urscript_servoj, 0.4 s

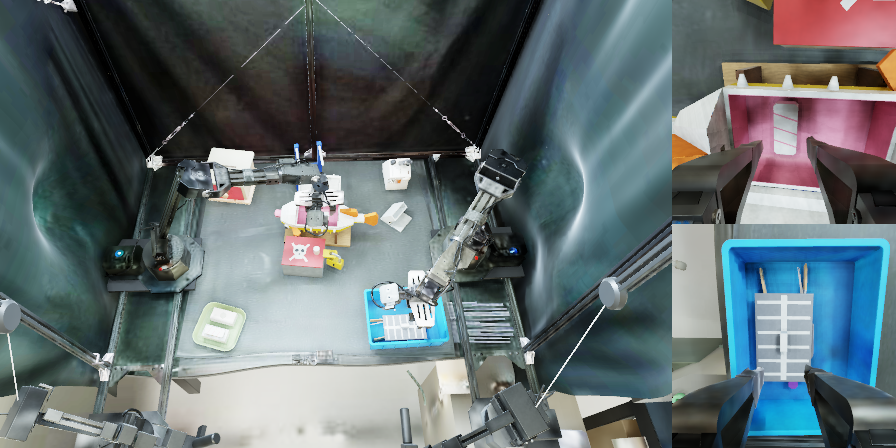R joints 53 -9 27 -9 66 56, -240 -253 144, 0 17 -99, 100 2 0, 30. L joints 14 28 -14 -2 69 109, 124 -25 97, -1 -11 -99, 9 99 -12, 37. Camera -690 -14 1340, 53 -3 -85, -4 -100 1
servoj([0.9177, -0.1584, 0.4648, -0.1583, 1.1446, 0.9733]) # right
rq_move(131) # right
servoj([0.2465, 0.4878, -0.2394, -0.0356, 1.2086, 1.9058]) # left
rq_move(100) # left

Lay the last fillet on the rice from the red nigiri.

rq_move(130) # right
servoj([0.2376, 0.5019, -0.2139, -0.0413, 1.1728, 1.9058]) # left
rq_move(98) # left
